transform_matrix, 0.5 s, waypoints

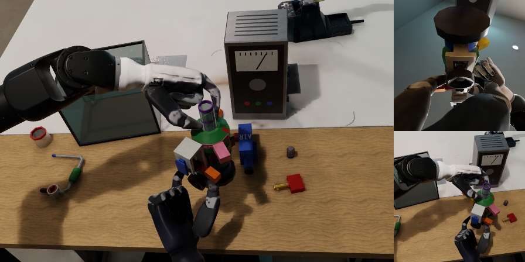R 383 -35 139, 77 -36 52, 44 90 -2, 32, tips -19 74 181, -21 130 190, -26 87 129, -44 91 126, -64 96 121. L 424 -51 219, -61 -64 -47, 73 -68 -3, 23, tips 10 97 157, 9 152 162, 19 114 109, 37 109 105, 54 114 103. Camera 12 -189 710, 60 23 -76, 19 -97 -14
right matrix: 0.466 0.436 0.770 0.383 -0.241 0.900 -0.364 -0.035 -0.851 -0.016 0.524 0.139; gripper: 0.032; thumb: -0.019 0.074 0.181; index: -0.021 0.130 0.190; middle: -0.026 0.087 0.129; ring: -0.044 0.091 0.126; little: -0.064 0.096 0.121
left matrix: 0.300 0.734 -0.609 0.424 0.364 -0.678 -0.639 -0.051 -0.882 -0.030 -0.471 0.219; gripper: 0.023; thumb: 0.010 0.097 0.157; index: 0.009 0.152 0.162; middle: 0.019 0.114 0.109; ring: 0.037 0.109 0.105; little: 0.054 0.114 0.103

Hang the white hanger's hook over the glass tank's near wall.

right matrix: 0.465 0.438 0.770 0.383 -0.241 0.899 -0.366 -0.037 -0.852 -0.015 0.523 0.140; gripper: 0.040; index: -0.021 0.132 0.190
left matrix: 0.306 0.736 -0.604 0.422 0.369 -0.676 -0.637 -0.050 -0.878 -0.028 -0.479 0.218; gripper: 0.000; thumb: 0.010 0.097 0.158; ring: 0.036 0.109 0.105
